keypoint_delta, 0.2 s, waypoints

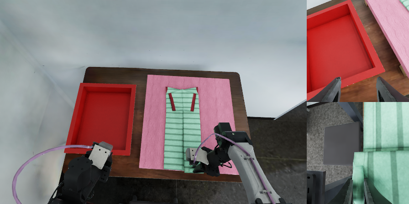R 170 816 89, -54 80 -26, 4 33 94, 11. L -176 707 132, 19 65 74, 92 14 -36, 39. Camera 951, 0 90 43, 100 0 0

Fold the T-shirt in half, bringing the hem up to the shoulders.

R499454472502518556501502536 L500500500504500499496499502
